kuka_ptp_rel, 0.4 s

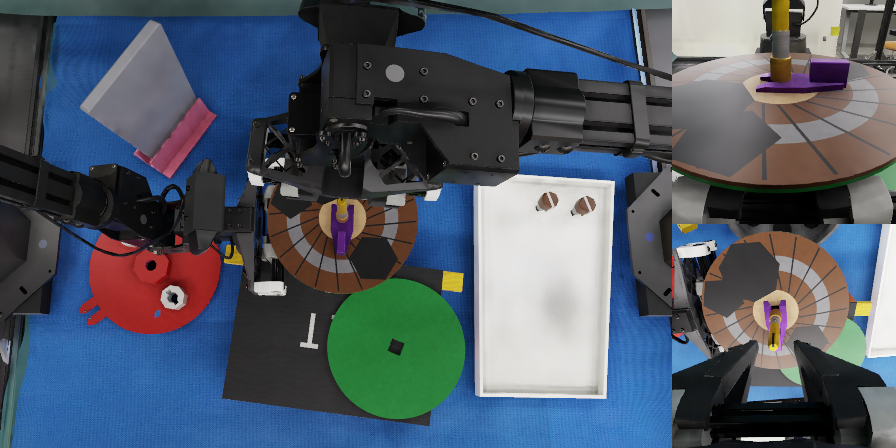R joints -1 23 -32 -2 98 92, 9 -5 265, 2 1 -100, -9 -100 -1, 27. L joints 0 21 50 -1 -78 0, -1 2 137, 1 -100 1, -100 -1 1, 7. Camera -141 -7 792, 21 2 -98, 1 -100 -2

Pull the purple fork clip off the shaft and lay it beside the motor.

R: PTP_REL {A1 2.08, A2 0.32, A3 1.46, A4 0.93, A5 -1.26, A6 0.48}
R: GRIP(26.8)
L: GRIP(0.0)
